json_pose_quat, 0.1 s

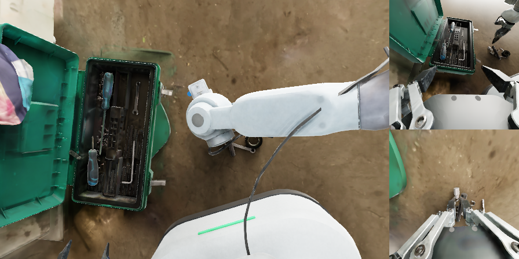R 316 -68 75, 0 0 -100, 8 -100 0, 14. L 127 332 294, 72 -26 -64, -34 -94 0, 101. Camera 284 -100 849, 4 14 -99, -34 -93 -15
{"right": {"position": [0.316, -0.068, 0.075], "rotation": [0.001, -0.999, -0.040, 0.001], "gripper": 0.014}, "left": {"position": [0.127, 0.332, 0.294], "rotation": [0.073, 0.893, -0.154, 0.415], "gripper": 0.101}}

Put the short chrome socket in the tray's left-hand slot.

{}
